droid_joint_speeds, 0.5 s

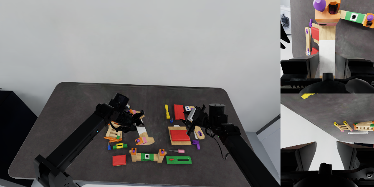R joints 6 76 64 -29 -31 -41, 368 -179 228, 57 59 -57, -80 56 -22, 41. L joints -28 92 89 -58 32 -49, 297 43 227, 10 -65 -75, -19 73 -66, 30. Camera -55 41 886, 66 1 -75, 4 -100 2

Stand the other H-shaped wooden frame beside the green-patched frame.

[-0.08, 0.22, 0.25, -0.32, 0.20, 0.02, 0.53, -0.11, 0.14, 0.02, 0.05, -0.27, -0.72, 1.00]
